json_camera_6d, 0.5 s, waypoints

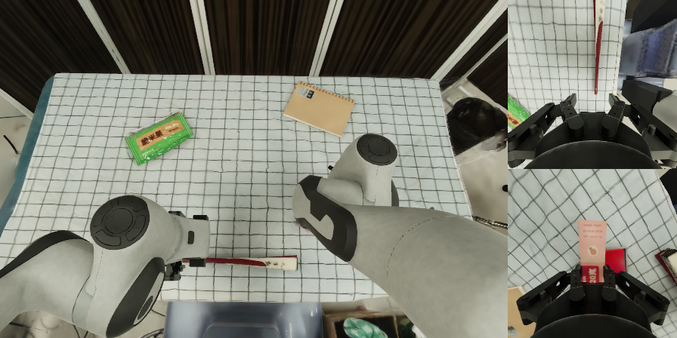R 215 88 795, 1 38 93, -62 73 -29, 38. L -166 183 652, -1 37 93, 0 93 -37, 68. Camera 834, 1 -37 -93
{"right": {"position": [0.215, 0.088, 0.795], "rotation": [0.785, 0.571, -0.238, -0.619, 0.730, -0.291], "gripper": 0.038}, "left": {"position": [-0.166, 0.183, 0.652], "rotation": [1.000, 0.004, 0.009, 0.000, 0.931, -0.365], "gripper": 0.068}}

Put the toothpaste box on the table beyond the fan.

{"right": {"position": [0.150, 0.066, 0.798], "rotation": [0.916, 0.374, -0.148, -0.402, 0.848, -0.346], "gripper": 0.000}, "left": {"position": [-0.234, 0.170, 0.617], "rotation": [1.000, 0.023, 0.006, -0.019, 0.927, -0.374], "gripper": 0.068}}
